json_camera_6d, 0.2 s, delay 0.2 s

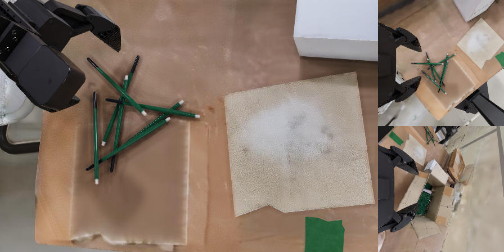R 367 -23 368, -9 -67 74, 90 -37 -23, 92. L -123 -69 737, 41 22 88, -63 77 11, 81. Camera 698, -30 -11 -95
{"right": {"position": [0.367, -0.023, 0.368], "rotation": [-0.432, -0.643, -0.632, 0.898, -0.374, -0.233], "gripper": 0.092}, "left": {"position": [-0.123, -0.069, 0.737], "rotation": [0.654, 0.606, -0.454, -0.635, 0.765, 0.107], "gripper": 0.081}}

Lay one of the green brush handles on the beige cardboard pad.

{"right": {"position": [0.367, -0.023, 0.368], "rotation": [-0.432, -0.643, -0.632, 0.898, -0.374, -0.233], "gripper": 0.092}, "left": {"position": [-0.120, -0.068, 0.743], "rotation": [0.655, 0.605, -0.453, -0.634, 0.766, 0.107], "gripper": 0.035}}
